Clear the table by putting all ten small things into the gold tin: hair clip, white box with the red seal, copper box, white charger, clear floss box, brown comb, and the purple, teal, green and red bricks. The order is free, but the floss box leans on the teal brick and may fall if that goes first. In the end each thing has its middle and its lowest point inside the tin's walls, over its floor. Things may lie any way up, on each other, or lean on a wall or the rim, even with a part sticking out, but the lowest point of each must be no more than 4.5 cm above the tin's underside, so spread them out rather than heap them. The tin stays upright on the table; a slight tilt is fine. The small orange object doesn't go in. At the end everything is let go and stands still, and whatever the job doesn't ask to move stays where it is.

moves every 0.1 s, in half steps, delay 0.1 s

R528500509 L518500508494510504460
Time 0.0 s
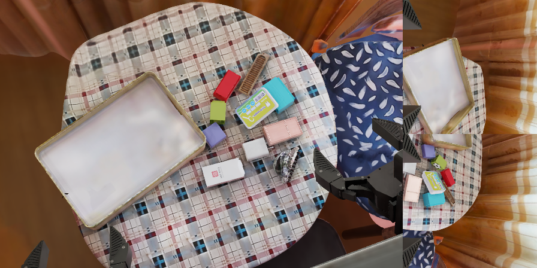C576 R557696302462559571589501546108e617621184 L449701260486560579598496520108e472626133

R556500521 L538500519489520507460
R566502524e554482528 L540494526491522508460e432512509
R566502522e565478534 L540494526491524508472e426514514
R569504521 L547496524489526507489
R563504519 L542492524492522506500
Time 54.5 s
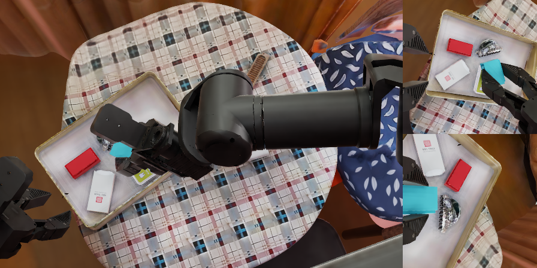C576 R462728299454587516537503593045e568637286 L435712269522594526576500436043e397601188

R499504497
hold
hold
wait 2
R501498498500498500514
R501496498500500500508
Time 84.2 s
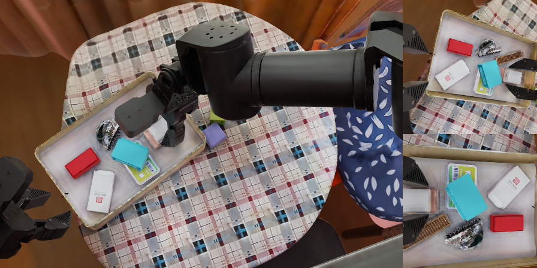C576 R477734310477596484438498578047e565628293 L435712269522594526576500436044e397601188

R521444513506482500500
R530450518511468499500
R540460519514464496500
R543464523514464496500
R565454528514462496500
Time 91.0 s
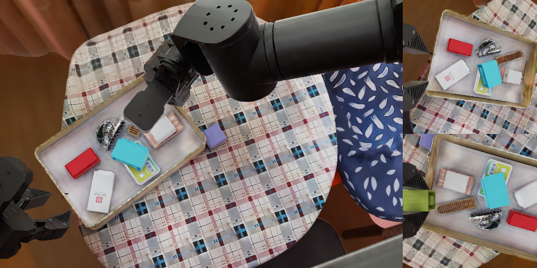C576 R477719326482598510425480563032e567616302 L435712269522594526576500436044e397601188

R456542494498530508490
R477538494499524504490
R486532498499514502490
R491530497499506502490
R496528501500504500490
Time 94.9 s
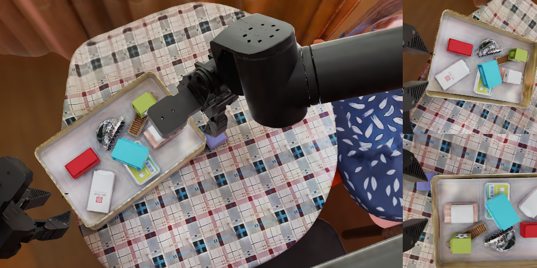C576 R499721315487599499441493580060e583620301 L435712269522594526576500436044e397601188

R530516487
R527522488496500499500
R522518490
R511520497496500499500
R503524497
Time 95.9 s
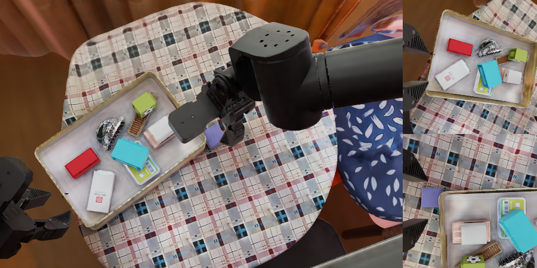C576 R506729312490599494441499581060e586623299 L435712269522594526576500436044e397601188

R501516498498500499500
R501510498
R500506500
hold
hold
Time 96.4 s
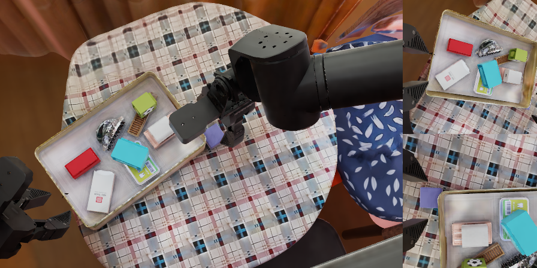C576 R506731312490599494441499581060e586624298 L435712269522594526576500436044e397601188

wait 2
R499512491498504499500
R498524487498508499500
R497528489500506500500
R497526495
R496522499
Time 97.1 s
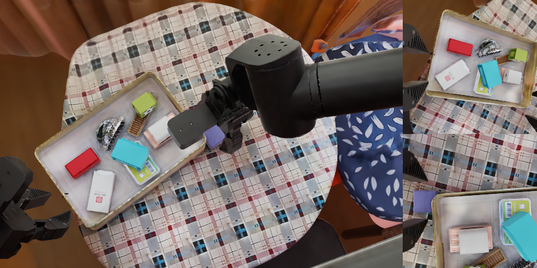C576 R506736310490599493444500583060e584626297 L435712269522594526576500436044e397601188

R497518501
R497514501
R497514501
R498514499
R498516499
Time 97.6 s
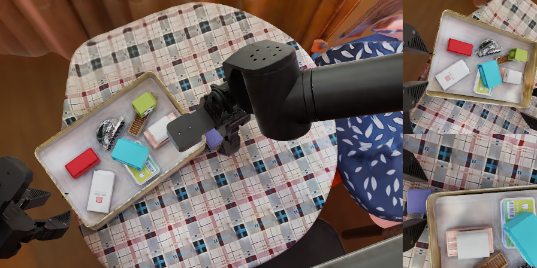C576 R505740309490599493444500583060e582628295 L435712269522594526576500436044e397601188

R499510502
hold
hold
hold
hold
R499500502500500500460
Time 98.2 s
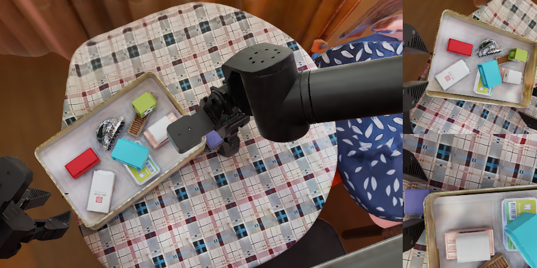C576 R506742309490599493444500583060e581629295 L435712269522594526576500436044e397601188

R500500500500500500460
R500500500500500500460
R500498500500500500463
R500498500500500500463
R500500500500500500463
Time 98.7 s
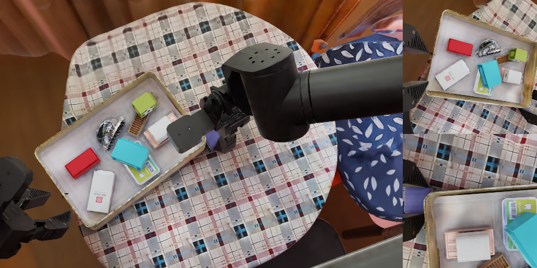C576 R505742310490599493444500583038e582629295 L435712269522594526576500436044e397601188

R508450502500506500490
R515402505500510500490
R503406509501522503490
R496440507501534503490
R493460496499538502490
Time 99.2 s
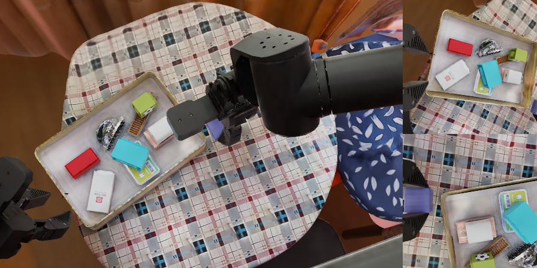C576 R508728311490599495455500589038e587625297 L435712269522594526576500436044e397601188

R492464493499536502490
R480466489499536504490
R475468486497538503490
R482480486497522501490
R489492490497506501490
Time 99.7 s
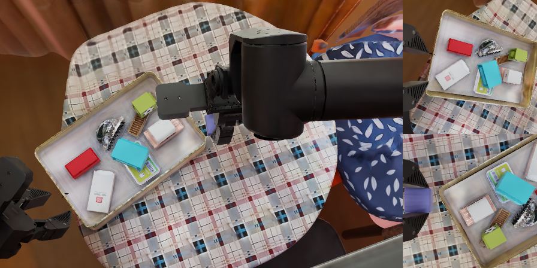C576 R505719310488599499487499599038e584631293 L435712269522594526576500436044e397601188

hold
hold
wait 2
R487492494500510500490
R475484487500520500490
R464486482499528504490
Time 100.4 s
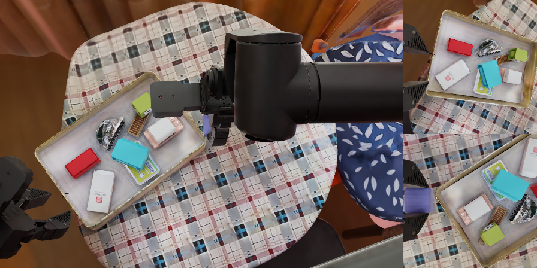C576 R504718309488599500492499600038e582633291 L435712269522594526576500436044e397601188

R468494483499536504490
R473494493500542500490
R466490495500546500490e456504492
R463492490497548501490e456520473
R465494486497550501490
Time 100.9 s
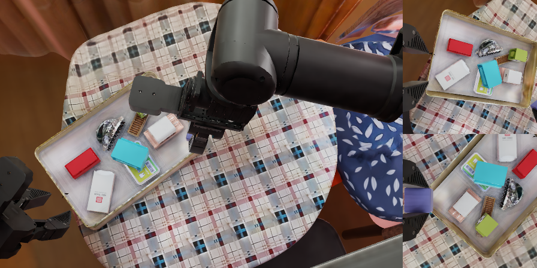C576 R497717306488599504521498598038e573635288 L435712269522594526576500436044e397601188

R468502481496546501490
R471508474493540502490
R473510481497540503490e489516475
R473512481497540503490e500508487
R488520492501536498490
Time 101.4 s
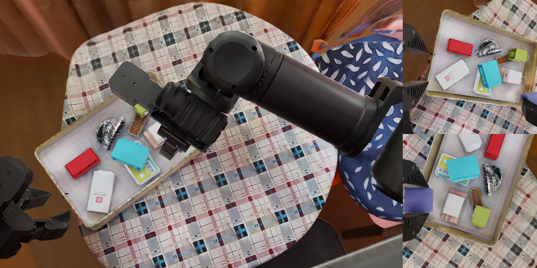C576 R488717302488599508557501582038e565643277 L435712269522594526576500436044e397601188

R484524491500538500490
R483544486498534499490
R487556487498526499490e496500499
R494542492498514499490e504494514
R505534504
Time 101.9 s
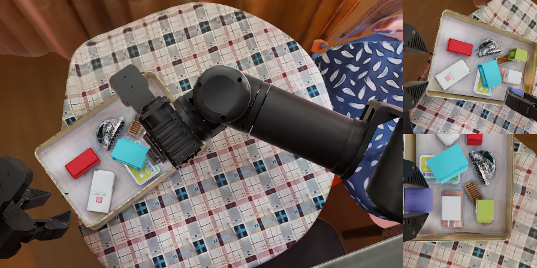C576 R484727299491599510578501562038e563645273 L435712269522594526576500436044e397601188

R504534508
R505534504
R501526503e501490515
R499520502e500488519
R504516508
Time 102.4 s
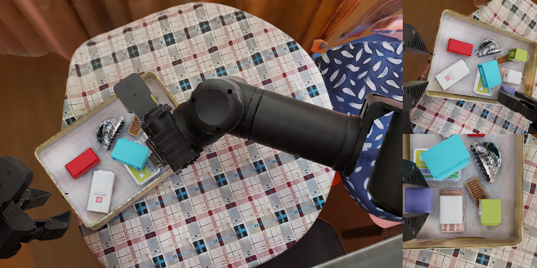C576 R484734299491599509579502562038e563644275 L435712269522594526576500436044e397601188

R504516506
R503514505
R501514503
R499512502
R499508502e500492513
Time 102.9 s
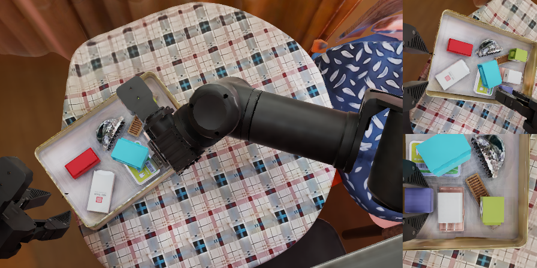C576 R485738300491599510578501562038e562643276 L435712269522594526576500436044e397601188

Re501490515
R504500508
R504500506
R501500504
hold
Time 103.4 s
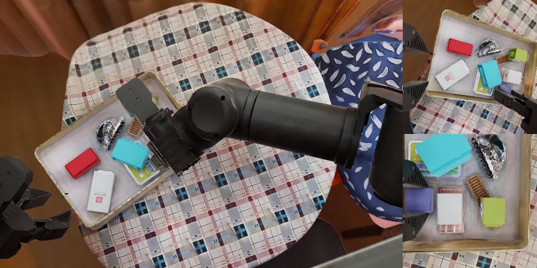C576 R485738300491599510578501562038e562642278 L435712269522594526576500436044e397601188

hold
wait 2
R500498500502500501514
R502496501500500500508
R502448501500500500505
R504400501
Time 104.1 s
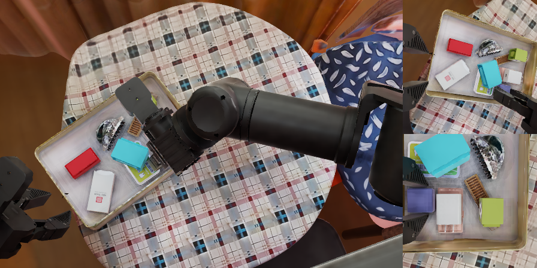C576 R485736300492599510578500562045e563641278 L435712269522594526576500436044e397601188

R504404506
R515432507e543486529
R551440512501500509500e586486533
R576430525506498515500
R594430527505500516500
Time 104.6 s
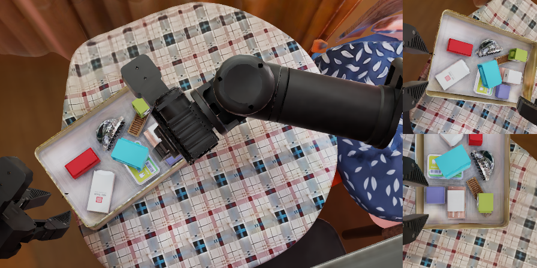C576 R491716301487599510578504562045e576640283 L435712269522594526576500436044e397601188

R595428525505500518500
R558458515503500511500
R523488506e530486506
R502500494e504494506
hold
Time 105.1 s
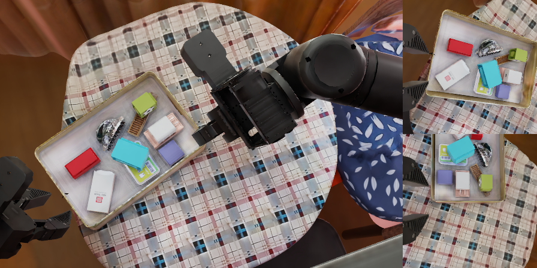C576 R505705305477597512578510562045e597636285 L435712269522594526576500436044e397601188

hold
hold
hold
hold
hold
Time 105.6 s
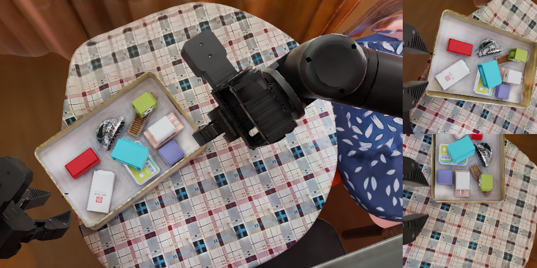C576 R505705305477597513577510562045e598636285 L435712269522594526576500436044e397601188

hold
hold
hold
hold
hold
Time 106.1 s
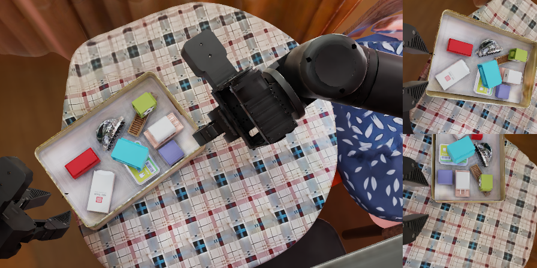C576 R505705305477597513577510562045e598636285 L435712269522594526576500436044e397601188

hold
hold
hold
hold
hold
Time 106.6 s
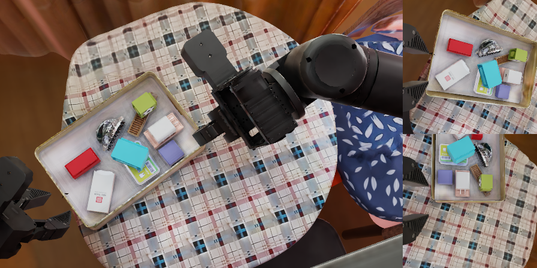C576 R505705305477597513577510562045e598636285 L435712269522594526576500436044e397601188

done
